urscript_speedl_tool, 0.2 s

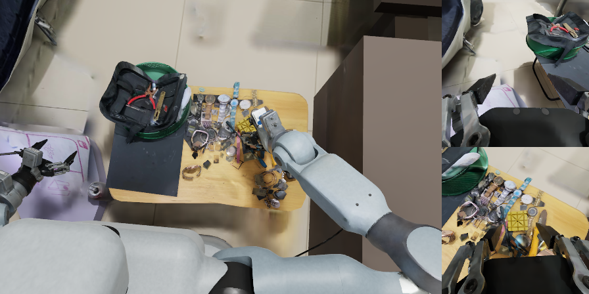R 104 1036 266, -24 87 42, 87 0 50, 73. L -492 1012 199, 29 61 74, 93 -1 -36, 101. Camera 1120, 0 98 19, 100 0 0

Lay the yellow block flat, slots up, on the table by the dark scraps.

speedl(in_tool([-0.008, -0.001, 0.061, 0.00, 0.02, 0.00]), a=5) # right
rq_move(73) # right
speedl(in_tool([0.000, 0.000, 0.000, 0.00, 0.00, 0.00]), a=5) # left
rq_move(0) # left
